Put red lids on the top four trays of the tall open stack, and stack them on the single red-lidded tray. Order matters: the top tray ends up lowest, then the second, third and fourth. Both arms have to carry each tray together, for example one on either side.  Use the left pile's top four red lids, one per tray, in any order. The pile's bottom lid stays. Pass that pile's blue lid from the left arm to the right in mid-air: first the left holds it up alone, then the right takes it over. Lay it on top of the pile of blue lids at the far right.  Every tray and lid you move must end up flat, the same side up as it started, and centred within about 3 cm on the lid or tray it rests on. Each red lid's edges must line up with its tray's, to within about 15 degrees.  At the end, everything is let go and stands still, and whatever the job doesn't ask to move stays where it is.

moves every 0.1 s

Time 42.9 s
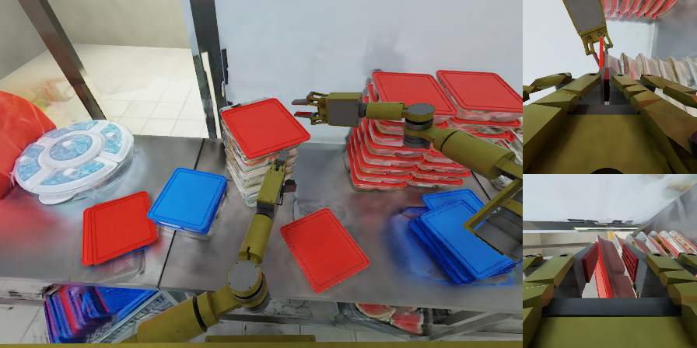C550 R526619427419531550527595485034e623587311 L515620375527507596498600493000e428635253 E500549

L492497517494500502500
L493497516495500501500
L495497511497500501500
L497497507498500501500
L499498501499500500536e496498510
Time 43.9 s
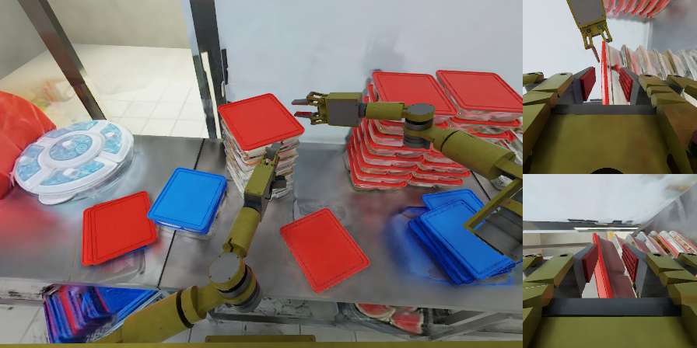C550 R526619427419531550527595485034e623587311 L509617373528512595497599488036e423636256 E500549

L458504482503506499500
L448505483504508499500e435515469
L445507494504507500500e437509472
L448507503502507499500
L455504518502507500500
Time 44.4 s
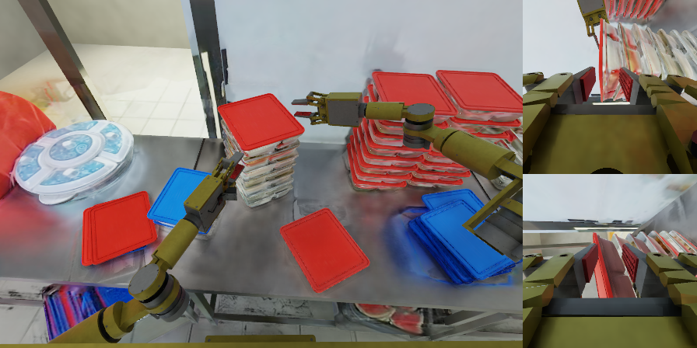C550 R526619427419531550527595485034e623587311 L482621369543506590499600494036e388641247 E500549

L460503531502507501500e449487518
L466500543501506501500e458482531
L470499551500506501500
L477498546500505501500
L480497538500503501500
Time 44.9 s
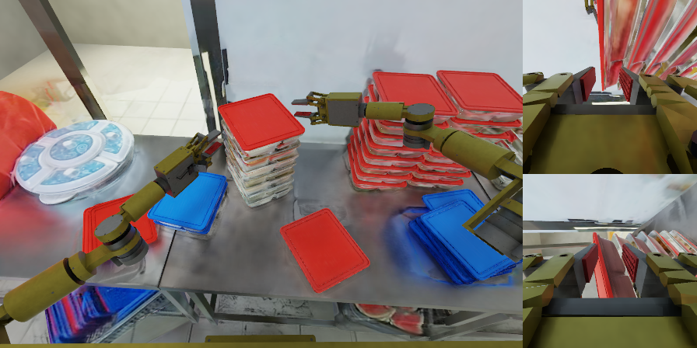C550 R526619427419531550527595485034e623587311 L467620391553505585498600495036e368632263 E500549

R496500498 L495498529500503501500
R492500495 L507499522
R491500495 L511498513
R490500495499499500500 L510498507
R494500497 L506499503
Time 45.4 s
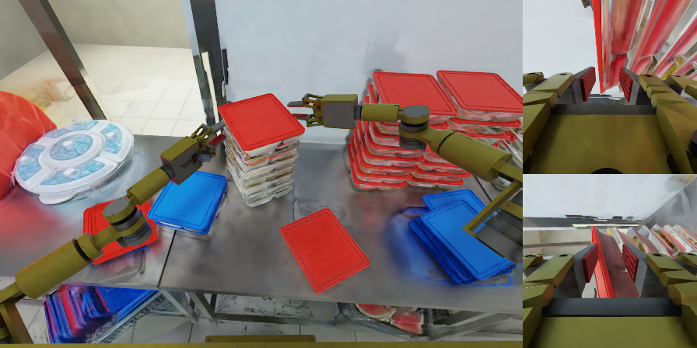C550 R523620425419531549527595483034e623588311 L469620399555506584498600495036e370629270 E500549

L502499501
hold
hold
R498499499 L503500502
R495499497 L506500503
R492500496501500500496 L508499503501500500495
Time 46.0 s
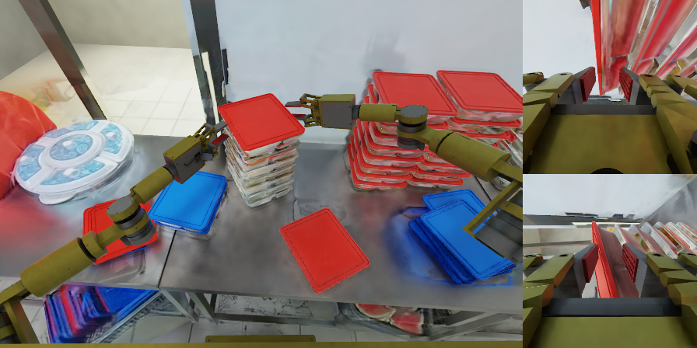C550 R520619424419531549526595484034e623588311 L471621400555506584498600495035e372629271 E500549

R492500496 L509499504501500500495
R494500497500500500495 L506499503500500500494
R496499498500500500494 L504499502500500500494
R498499499500500500494 L502499501500500500495
R499500499500500500494 L501499500500501500494
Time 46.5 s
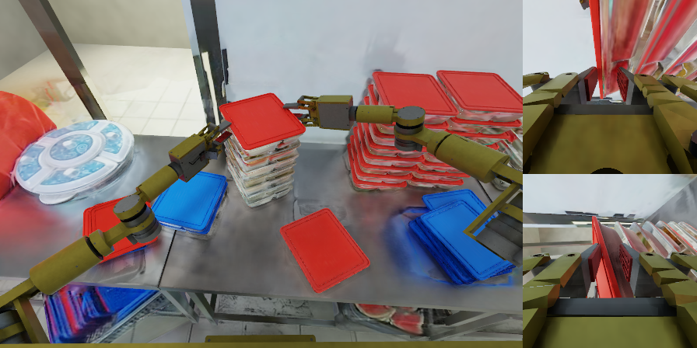C550 R519620423419531550527595485026e623589310 L473620402555505584497600496029e375630272 E500549

R499500499500500500494 L501499499500501500495
R499499499499500500495 L500499500500500500495
R500499500499500500495 L500499500500500500507
R500499500500500500507e497503499
Re498504499
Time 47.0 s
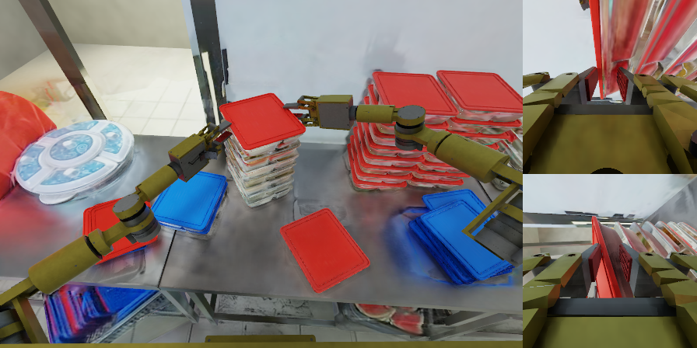C550 R519620423419531550527595484026e623589310 L473620402555505583497600496029e374629273 E500549

hold
hold
hold
R499495499 L501496500
R498491499 L501491500
R500484498 L502484498
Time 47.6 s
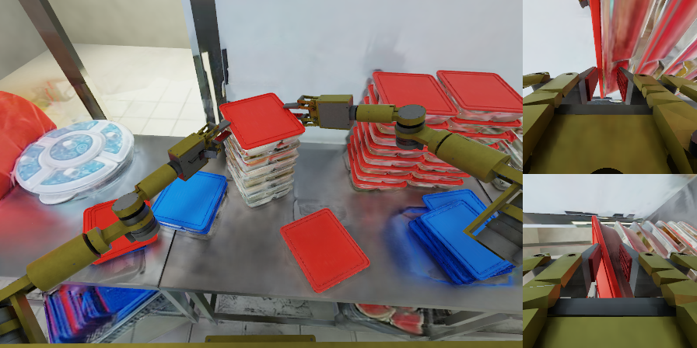C550 R519618423420532550527595484026e624589310 L473619402554506584496600495028e373628274 E500549

R501479497 L503478497
R506482492 L507480492
R509486487500499501500 L510486487
R515494480 L516493479
R520499473499499500500 L521498473
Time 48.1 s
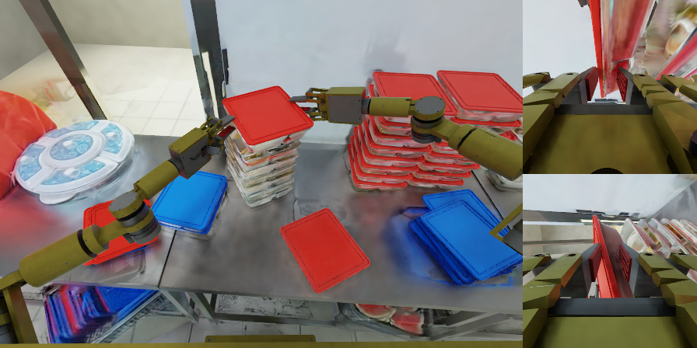C550 R524610416419531550527595485025e635586306 L478612395554506584496600495028e372626276 E500549

R526503466499498500500 L526501466
R529503461e538511470 L529502460
R531505460499499500500e537510467 L531503458e528522472
R531504459500498500500 L531503458499502499500e533523467
R532506459 L531504459
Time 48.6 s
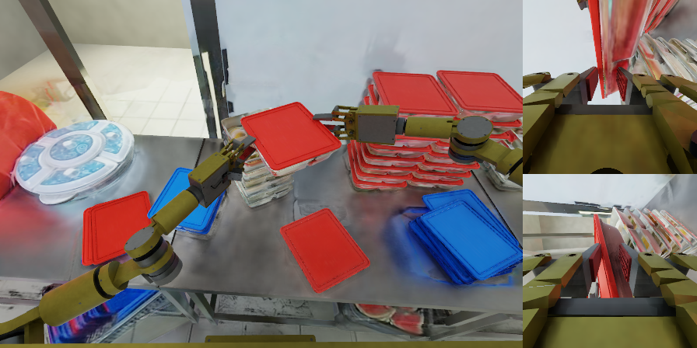C550 R540611395417530547527595486025e655590290 L494614374555506583496600495027e384636264 E500549

R531505459499498500500 L530503459
R532505460 L530503458
R531505460499499500500 L531503459e538513453
R531512460499499499500 L529508460500501500500e537511446
R529516460 L527514461499502499500
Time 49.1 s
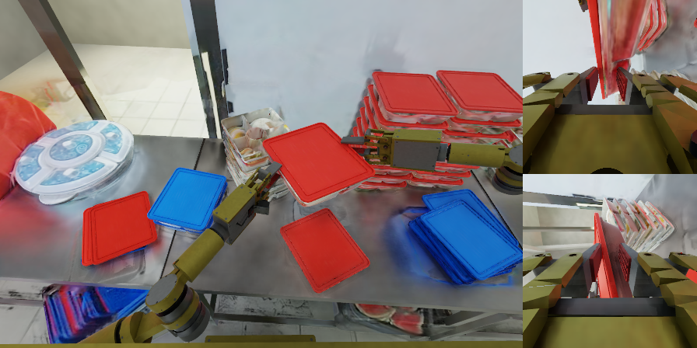C550 R556615373416531544528595487024e669590269 L510616352557505582497600496027e401643243 E500549

R526523465 L523521467
R522528469 L520526472499502500500e517500454
R518536472e506507466 L515534477499503500500e513498454
R514541475499502500507e502512469 L510541481499502500500
R510545479 L506545486499502501507
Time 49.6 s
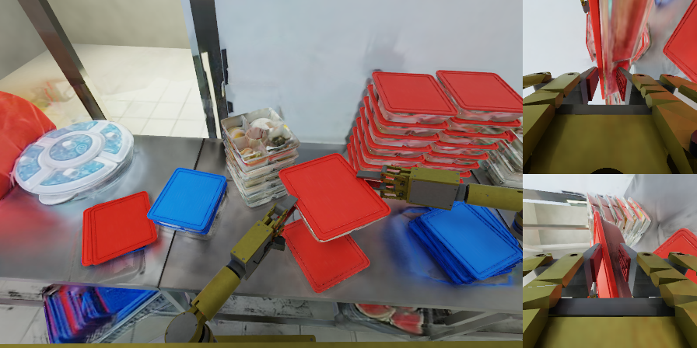C550 R566632358417531545528595486023e673595251 L519633339561505579497600495027e406643225 E500549

R507547481499502501500 L505547489499503501500
R507544484499503501500 L504546491500503501500
R507544484499503500500e490520476 L504544491501503501500
R506544484499503500507 L505543491501504501500
R506544484499503501500 L506543491501504502507e489499524
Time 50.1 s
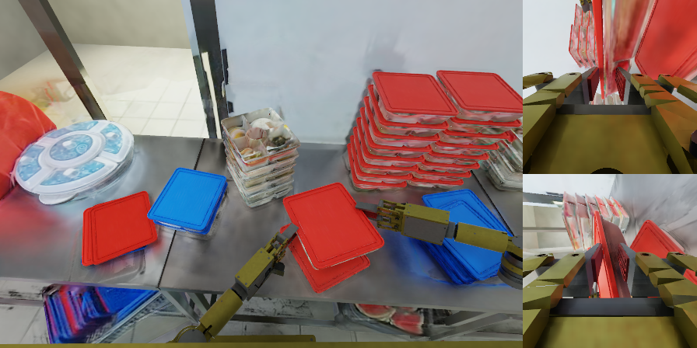C550 R570657350419532549528595485022e667607238 L522658333565507575497600494025e396643235 E500549

R505540487 L504540492501503502500e497499515
R504536490499502500500 L503537494501502501500
R502529495500502500507 L502530497
R500524498 L501523499501501500507
R499517499 L501516500e508500496
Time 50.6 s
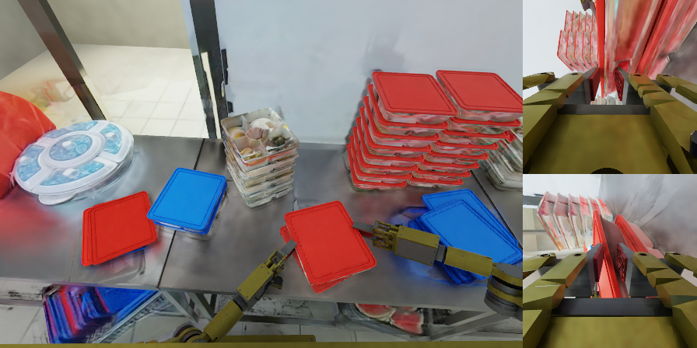C550 R572673345420532551527595483019e660616232 L522675331567506574496600495022e396643244 E500549

R499511500e498502503 L501511500e508500490
R499507500e500500503 L499508501
R499504500 L501505500
L500502500
hold
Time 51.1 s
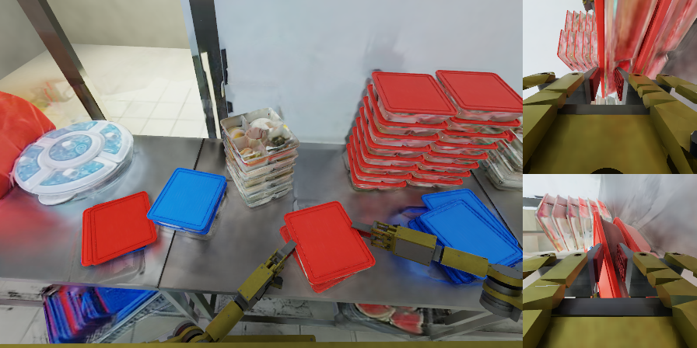C550 R572676347420531552526595484019e659617234 L522676332567504574497600496022e398643242 E500549

hold
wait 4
R505500500500500500514 L494500497499500501514
R512500502500500500514 L488499496499500501511
R520497506500500500511 L478498494500501500508
R525495509 L470495493
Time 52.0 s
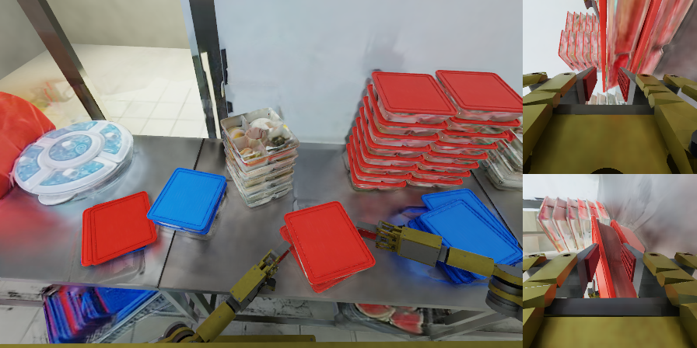C550 R577676347419531551526595483031e660616234 L516676330568505573496600496032e390642242 E500549

R519486513501501501500 L466487498501505499500
R511478516502501503500 L464479502502509498500
R505465521504501505500 L457469507504512498500e435476534
R501454526505502506500 L452463510504514498500e430463545
R499448529505502507500 L446465515504511499500
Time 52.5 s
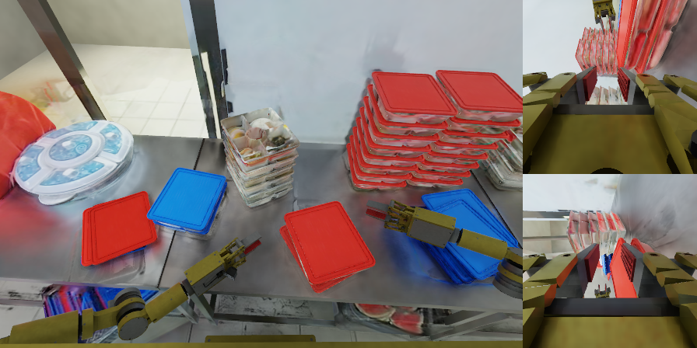C550 R581659358419521554517598488031e661615239 L494661332580500559502600498032e359631254 E500549

R498445531505502508500 L444469516503508499500
R492451532505502507500 L441478518501503501469
R487458532504502505500e500496522 L440482520501499502469
R478468535502502503500e498496528 L439489521500493502481e466473484
R469479536501502500500 L439496522498489503500e473482472
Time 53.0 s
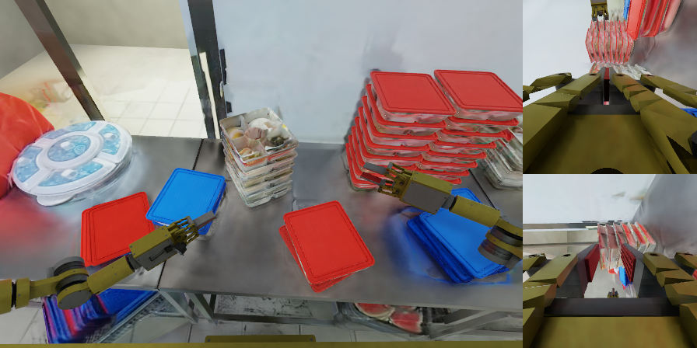C550 R574638377420510559508599493031e659614252 L462650343579499561501600500000e336610259 E500549

R460486539 L438502523497485504500
R454491541500501499500 L438506524496482504500
R453492544499502498500 L439506524495482503500
R452491543499501498500 L439507523496483504500
R453492544499501498500 L439507523496482503500
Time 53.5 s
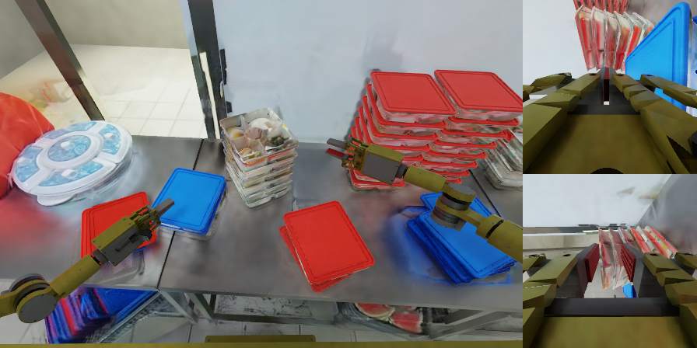C550 R550634400422514561511599491031e648614275 L428652357555509583495600493000e329606243 E500549

R455493546498501498500 L439506523495482502500
R459494544498500497505e468481549 L440506523494482502500
R463494543499500497505 L440505523495482502500
R471495535499500498505 L440506523495482501500e505506486
R477496528499500498500 L440508524494481501500e507508491
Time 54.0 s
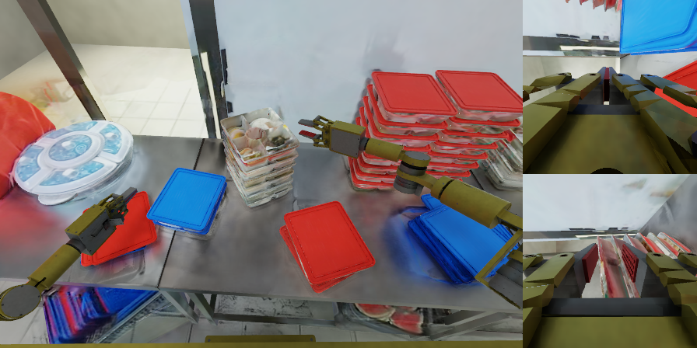C550 R531634421424520561516598487035e631606297 L394656370522520595495598481000e330609234 E500549

R485497519 L445515525490480501500
R491497511 L448522525487478501500
R496498505 L458529524484477499500
R499498501 L468536523482477497500
L478535521482479496500
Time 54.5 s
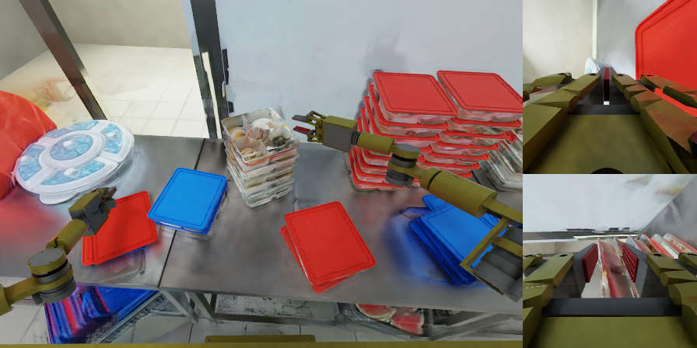C550 R528633425424521561516598487035e625604302 L369673382481548586510588453000e338616247 E500549

L484534520483481495500
L489527517487485495500
L492520514490488495500
L494513509493492496500
L497507507496496498500
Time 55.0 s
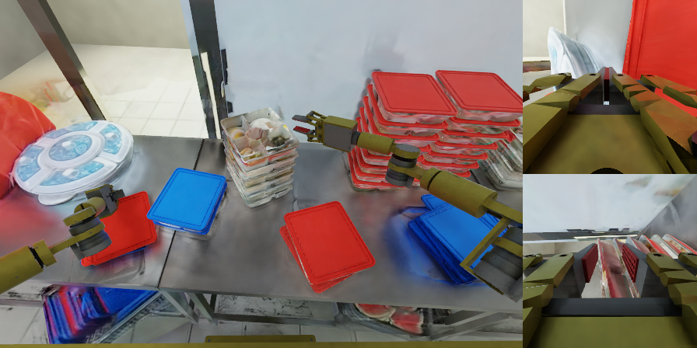C550 R528633425424521561516598487035e625604302 L362686388468566568529575440000e349620265 E500549

L498502504
hold
hold
hold
L499503500
L499507500
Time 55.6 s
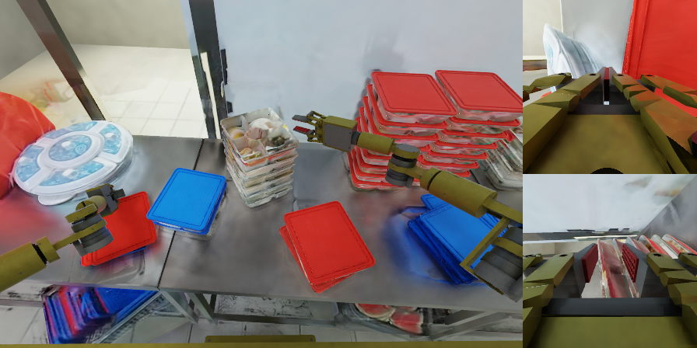C550 R528633425424521561516598487035e625604302 L362687389467567567529574440000e350620266 E500549

L499509500
L499511500500499500500
L501508494
L505504489
L508502483
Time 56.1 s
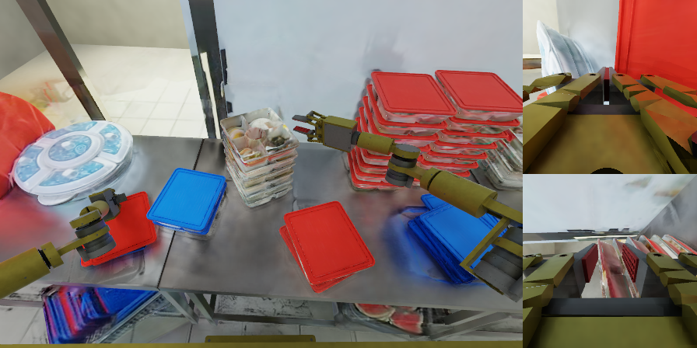C550 R528633425424521561516598487035e625604302 L363691386467567566530574440000e351622264 E500549

L511501479
L513500478
L512500477
L511501477
L511501477
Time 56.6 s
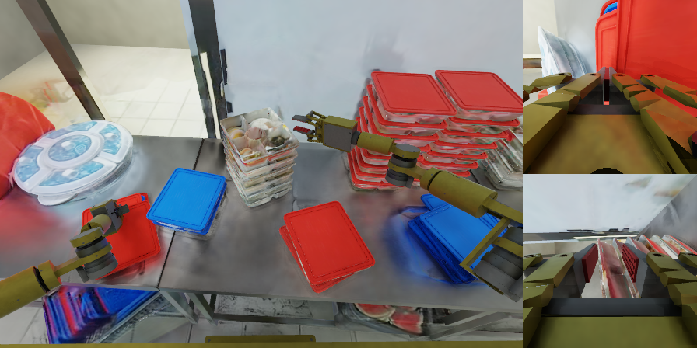C550 R528633425424521561516598487035e625604302 L369691374466567567530575440000e351625257 E500549

L510501481
L508501484
L505500490
L503500495
L501494499502501500500
